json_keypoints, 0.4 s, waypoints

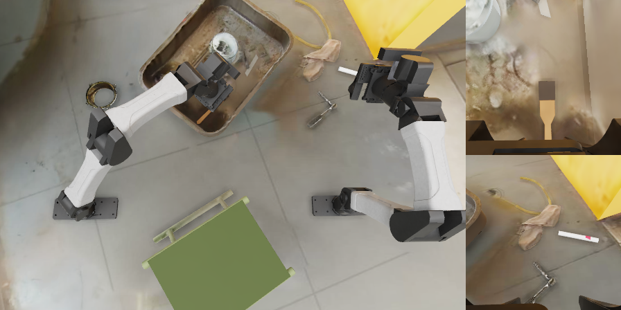R 331 -434 228, 74 -2 -68, -2 -100 0, 73. L 350 27 81, 31 -30 -90, -71 -71 -1, 48. Camera -44 12 943, 24 -7 -97, -1 -100 7
{"right": {"points": [242.9, -432.2, 309.2, 332.3, -387.9, 227.9, 330.4, -480.9, 228.3]}, "left": {"points": [312.1, 62.4, 189.0, 325.5, 2.4, 80.4, 373.8, 51.0, 81.1]}}

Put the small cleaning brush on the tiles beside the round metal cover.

{"right": {"points": [242.9, -432.2, 309.1, 332.3, -387.9, 227.7, 330.3, -480.9, 228.1]}, "left": {"points": [315.2, 56.1, 192.9, 333.2, -7.1, 86.8, 380.7, 41.6, 87.7]}}
